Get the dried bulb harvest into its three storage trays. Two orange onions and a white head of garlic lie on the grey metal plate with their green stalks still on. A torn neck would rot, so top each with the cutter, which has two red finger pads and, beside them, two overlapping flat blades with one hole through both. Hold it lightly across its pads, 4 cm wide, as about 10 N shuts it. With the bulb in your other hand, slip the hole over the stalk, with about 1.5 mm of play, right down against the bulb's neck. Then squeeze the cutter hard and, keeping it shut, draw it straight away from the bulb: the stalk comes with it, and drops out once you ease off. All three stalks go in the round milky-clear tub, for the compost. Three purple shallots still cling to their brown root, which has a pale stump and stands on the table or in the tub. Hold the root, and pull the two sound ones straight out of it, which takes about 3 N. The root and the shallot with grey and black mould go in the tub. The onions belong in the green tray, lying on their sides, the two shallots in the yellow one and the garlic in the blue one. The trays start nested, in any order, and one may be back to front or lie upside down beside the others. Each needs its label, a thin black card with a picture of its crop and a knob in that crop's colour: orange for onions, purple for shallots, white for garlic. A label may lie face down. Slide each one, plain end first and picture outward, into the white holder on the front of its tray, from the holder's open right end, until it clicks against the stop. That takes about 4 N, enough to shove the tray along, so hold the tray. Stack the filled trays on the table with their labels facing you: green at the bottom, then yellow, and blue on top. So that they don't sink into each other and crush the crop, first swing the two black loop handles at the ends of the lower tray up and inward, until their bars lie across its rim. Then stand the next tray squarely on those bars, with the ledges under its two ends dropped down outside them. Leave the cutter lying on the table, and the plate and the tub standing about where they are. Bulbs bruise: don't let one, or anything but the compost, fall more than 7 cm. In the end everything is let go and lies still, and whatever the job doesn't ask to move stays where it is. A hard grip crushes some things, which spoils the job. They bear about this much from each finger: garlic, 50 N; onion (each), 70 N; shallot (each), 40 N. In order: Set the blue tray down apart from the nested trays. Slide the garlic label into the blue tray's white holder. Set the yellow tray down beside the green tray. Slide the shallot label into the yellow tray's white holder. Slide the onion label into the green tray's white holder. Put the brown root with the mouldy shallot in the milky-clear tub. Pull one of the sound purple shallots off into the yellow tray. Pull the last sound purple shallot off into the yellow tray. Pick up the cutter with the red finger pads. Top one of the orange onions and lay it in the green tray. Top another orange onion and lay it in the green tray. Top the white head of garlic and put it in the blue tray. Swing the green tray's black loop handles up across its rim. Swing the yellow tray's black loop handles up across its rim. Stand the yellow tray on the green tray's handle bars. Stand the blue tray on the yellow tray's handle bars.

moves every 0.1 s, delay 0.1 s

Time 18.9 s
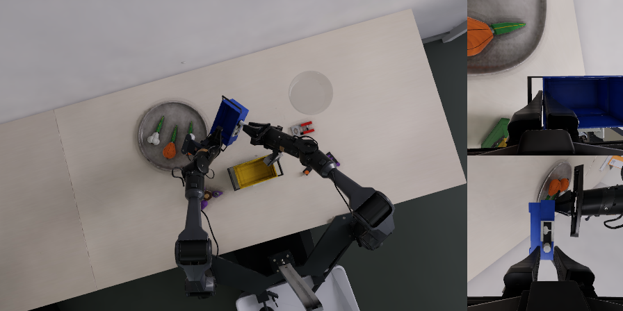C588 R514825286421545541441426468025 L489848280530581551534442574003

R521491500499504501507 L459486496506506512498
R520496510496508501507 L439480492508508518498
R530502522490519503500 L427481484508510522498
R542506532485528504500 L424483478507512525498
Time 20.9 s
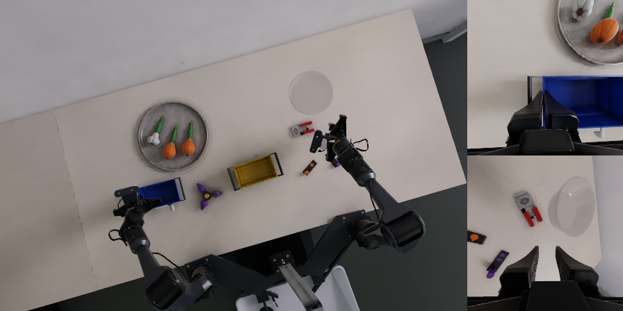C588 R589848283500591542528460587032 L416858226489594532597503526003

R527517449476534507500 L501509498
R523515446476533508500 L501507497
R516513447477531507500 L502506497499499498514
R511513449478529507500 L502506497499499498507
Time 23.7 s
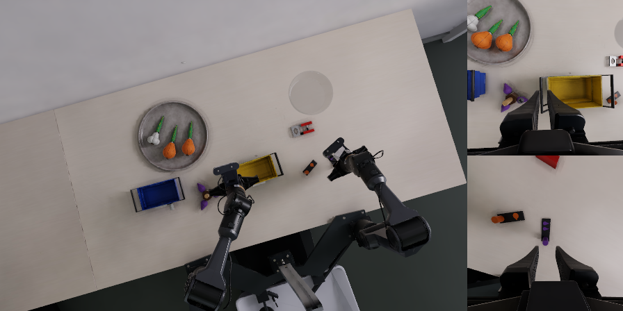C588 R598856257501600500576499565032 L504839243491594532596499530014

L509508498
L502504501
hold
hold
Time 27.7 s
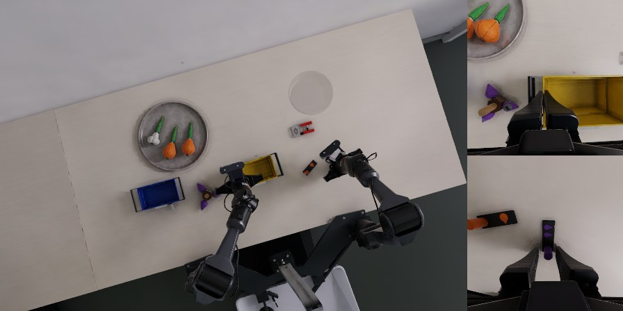C588 R598869255501600500577499563032 L504851246489594532595501531003

hold
R500500500500500500468
R500500500500500500468
R500500500500500500484
R500500500500500500488
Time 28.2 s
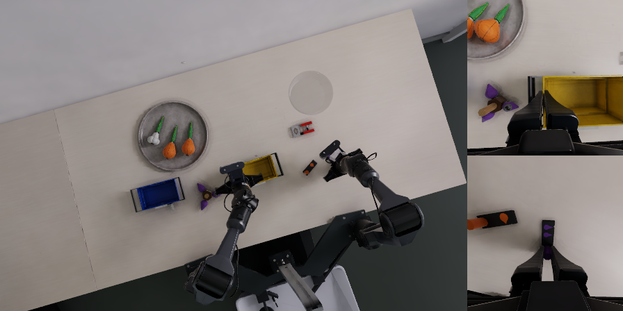C588 R598869255501600500577499564013 L504851246489594532595501531003

R500500500500500500488
R500500500500500500488
L500495500
L500489500
R500493501 L500477500
R500487501 L501465500
R497471508504497501490 L504456502501499498498
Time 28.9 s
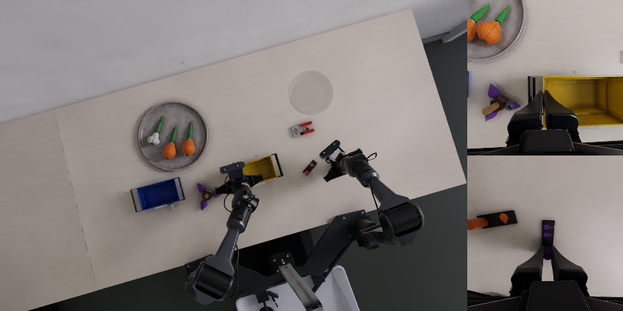C588 R598869255501600500577499564013 L503848245487594531596503529003

R493456518509494502490 L507452504502498495498
R487442533519488504490 L522458510501495487498
R482433543526483504490 L535465515500492480498
R480426546530478503490 L550474519498490471498
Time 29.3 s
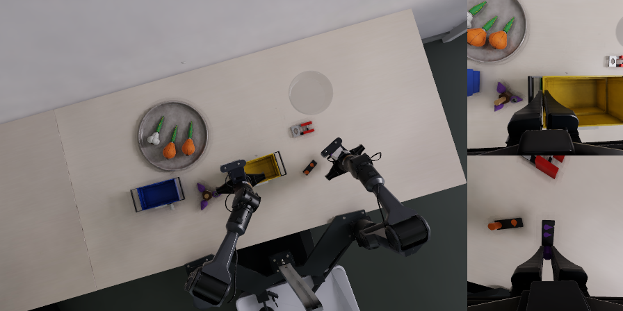C588 R595854263497599515571492570013 L508836248494595530594495533003

R479422545532476502490 L559483522496489466498
R479418540532475500490 L562490522493488464498
R479415537533475498490 L563493522492487463498
R479412531534475495490 L560495523490486464498
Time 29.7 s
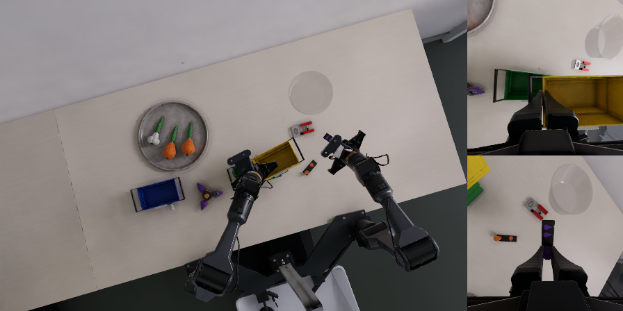C588 R589830276488589545551467579013 L526835254525594523581467548003

R480411526534475493490 L557496524489486464498
R481414519534474490490 L551500526488485466498
R482417514533474487490 L546502526488485468498
R483429508531474483490 L534501522490487475498
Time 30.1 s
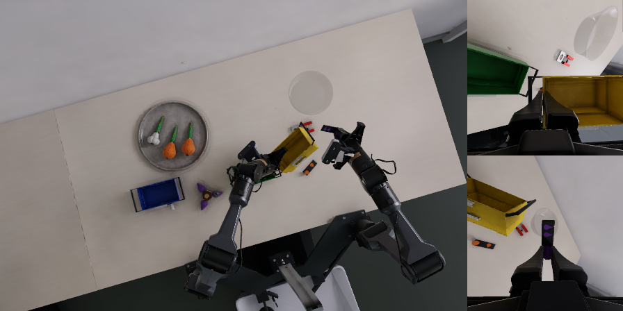C588 R582805283479570568523436574013 L543840260553584514557452567003

R484439504529474480490 L525498519493490480498
R485457499525475477490 L515492514498494488498
R486471496522475474490 L508487511501496492498
R488491492518475472490 L505485508503498495498
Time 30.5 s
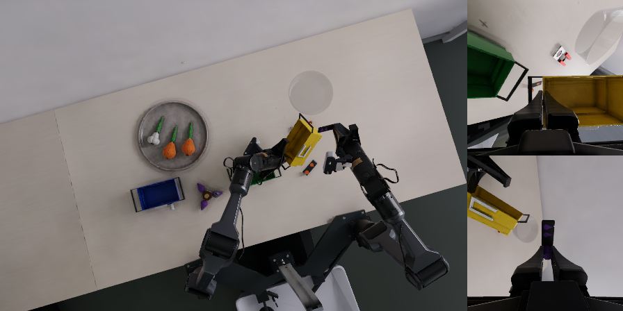C588 R577792283473557577484418555013 L548844262563577512544452576003

R491507488515475470490 L504485508504499496498
R494526485510477471490 L503486507504499497498
R497537484506480473490 L503486507503499497498
R496534496504487482490 L503487506503499498498
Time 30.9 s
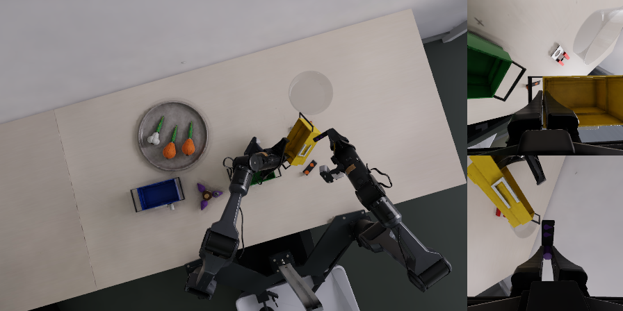C588 R575801278471559575445426537013 L548843263564576513543451576003

R494527507503492489490 L502490504
R492515513503496496490 L501493501
R492510513 L501495500
R495504508 L501497500
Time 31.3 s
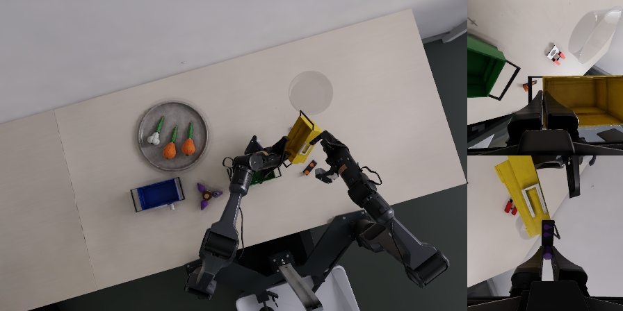C588 R572809280471560574435431531013 L549841264565575515542449575003

R498500505
R500498503
R500498503
R500498502
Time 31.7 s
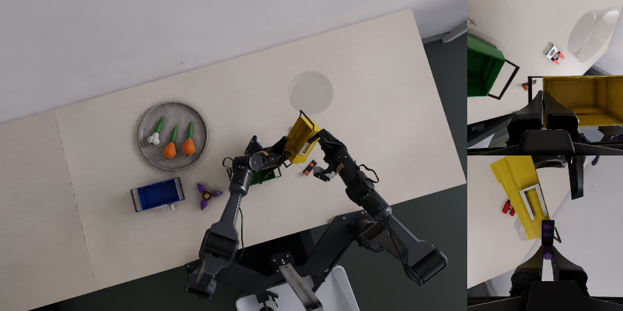C588 R572810281471560574435431531013 L549841264565575515542448575003

R500498502
R500498502
R501498502
R501498501
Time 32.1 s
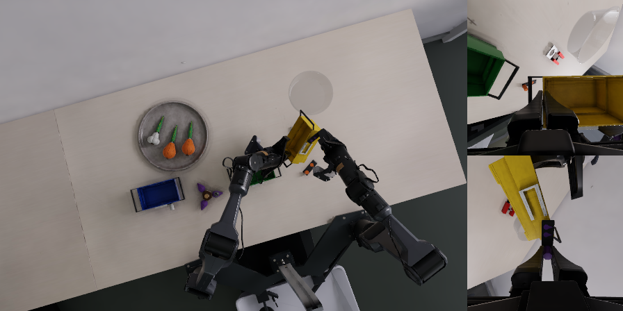C588 R572810281471560575435430531013 L549841264565575516541448575003

R501498501
hold
hold
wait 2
R500500501
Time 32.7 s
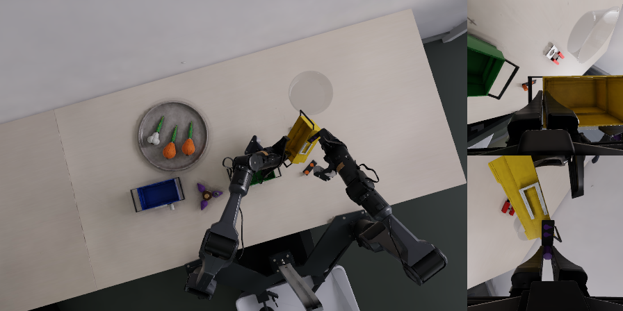C588 R572810281471560575435430531013 L549841264565575516541448575003

R500501502 L499500500499500499498
R500505504499501500490
R500508505
R500508505
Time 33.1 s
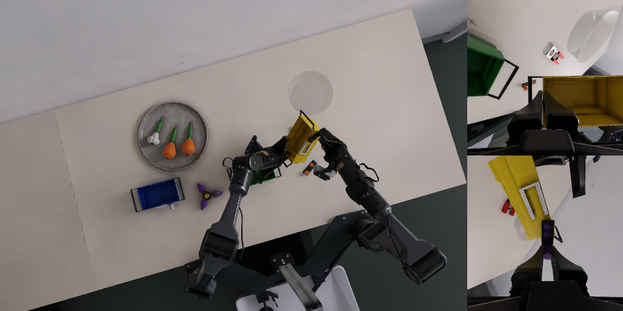C588 R572811282472561574435431532013 L549840264565575516541448575003

R500506504
R499505500
R498505496
R497508493
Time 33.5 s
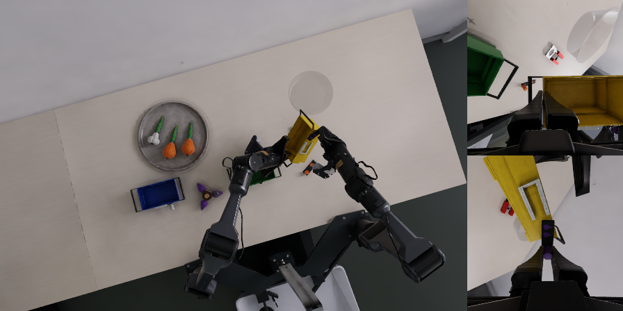C588 R572812283472560575436430532013 L549840265565574516541448575003

R496510490
R495510490
R496508490 L501501499
R498506493 L502501499
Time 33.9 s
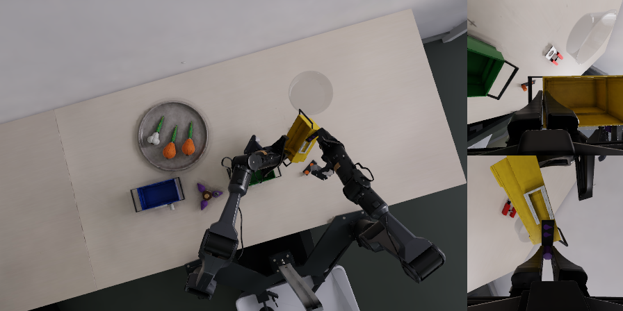C588 R571813281472560575436430532013 L548840265565574516540448575003

R499505494 L502501498
R503506495 L502501498
R506507496499499498490
R507508496499498498490
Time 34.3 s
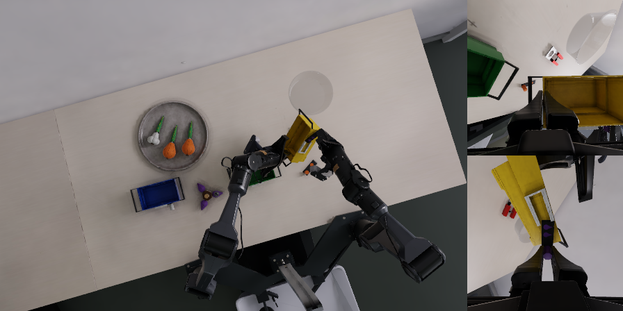C588 R571814281472560575437430532013 L548840265565574516540448575003

R508509496499497498490
R507508497
R506506497
R506506497
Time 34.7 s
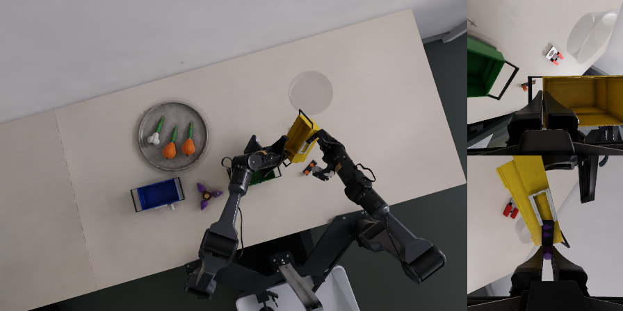C588 R572815281469559574436430530013 L548840265565574516541448575003

R506506496
R504505497500499496490
R503505497500497495490
R499502498502492491490
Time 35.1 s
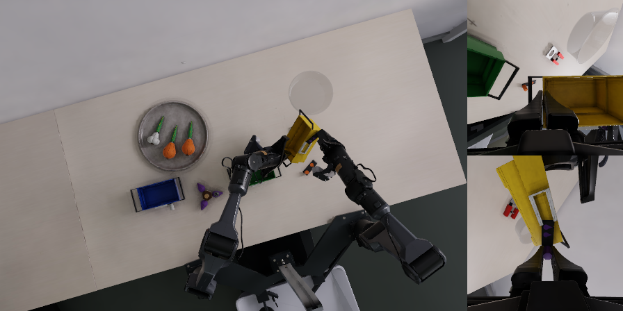C588 R572815281469560574435430529013 L548841265565574516541448575003

R496501499503489488490
R495499500504487486490 L500498501
R494498501504486486490 L500498502
R495499501503489488490 L499498502
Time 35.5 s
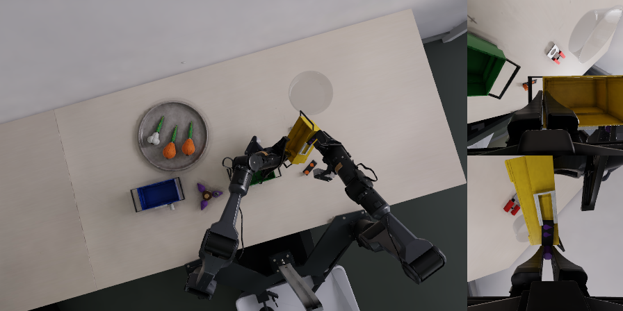C588 R570814280466560573423438515013 L549841264565574515541449575003

R496500501502492491490 L499498502
R498501501501496495490 L499498502
R500502500500498497490 L499499502
R500503500498499498490
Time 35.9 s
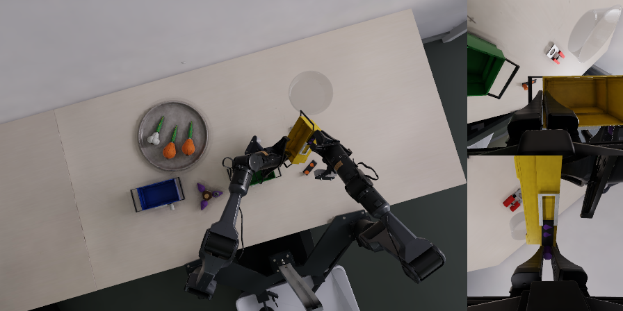C588 R569813281465560572418443508013 L549841264565574515541449575003

R499504500497499498490
R497505498496497498490
R494506496494496498490
R492508492495496498490
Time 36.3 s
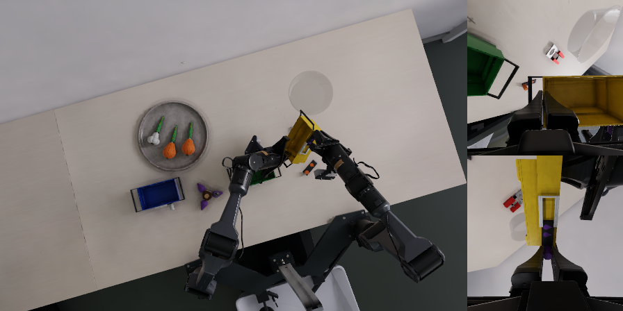C588 R568814280463563569417444507013 L549840264565574515541448575003

R491509489496497499490
R492508490497498500490
R493508490
R496507493
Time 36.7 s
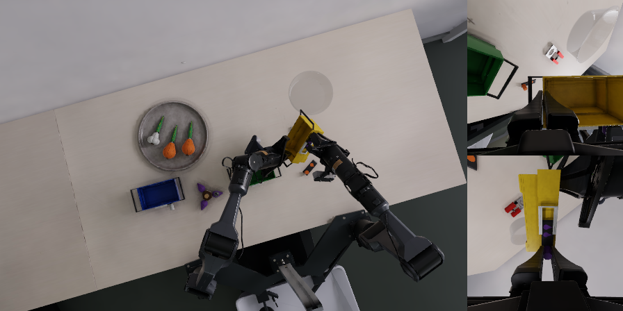C588 R566815278462565566417445507013 L549840265566574515541448575003

R497505494
R497509492498499498490 L501496503501498499498
R496514489497498497490 L502490507503497498498
R495517487496498497490 L502485511504496497498
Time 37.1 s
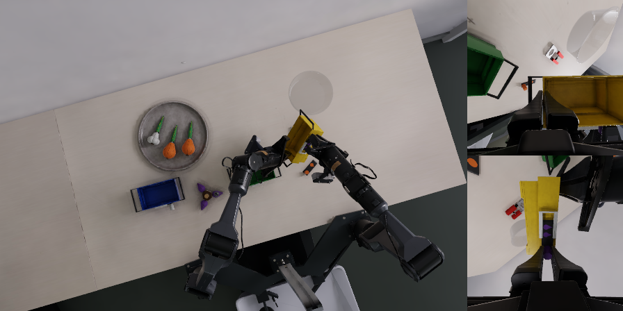C588 R565816277462565566417445507013 L549840265566574515541448575003

R495520484495498496490 L503480514505494496498
R494523482494498496490 L503476517506493495498
R494526479493497496490 L504472520507492494498
R496525481493499497490 L504472520507492494498
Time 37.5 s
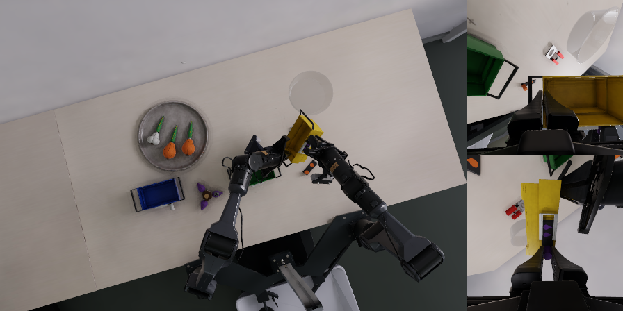C588 R564817276462566565416446506013 L549840265566574516540448575003

R500521486493501498490 L503474518507493494498
R499517489495500499490 L503481513505495496498
R500514491496500499490 L502486509504497497498
R500511493497500499490 L502490506503498498498
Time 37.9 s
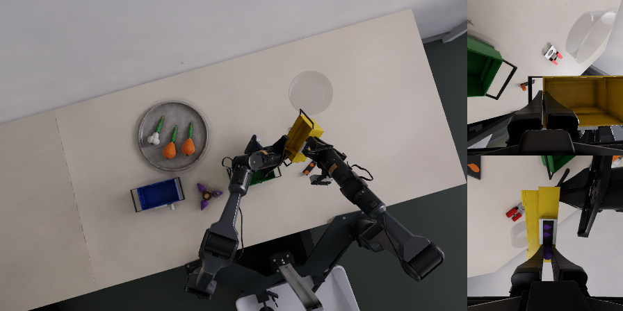C588 R564817276462565566416446506013 L549840265565574516540448575003

R500511493497500499490 L503490505503498498498
R500509494 L503493503502499499498
R500507495498501500490 L502495502
R501506496 L502497500501500500498
R501504497 L502499498500501500498
R501503497499500501490 L502501496
